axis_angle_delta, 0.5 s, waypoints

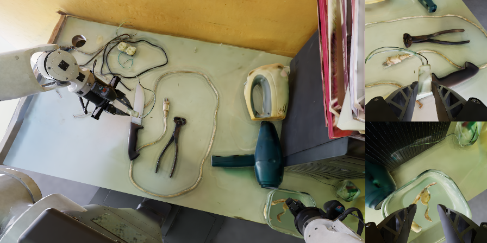R 246 -408 113, 29 -10 -95, -34 -94 -1, 34. L 313 202 97, 0 -62 -79, -100 0 -1, 19. Camera 174 -69 842, 24 11 -97, 42 -91 0

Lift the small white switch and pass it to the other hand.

right position: 0.0 0.0 0.0; gripper: 3.5
left position: 2.4 -4.9 0.4; rotation: 0.01 0.04 -1.00 3.6; gripper: 0.0
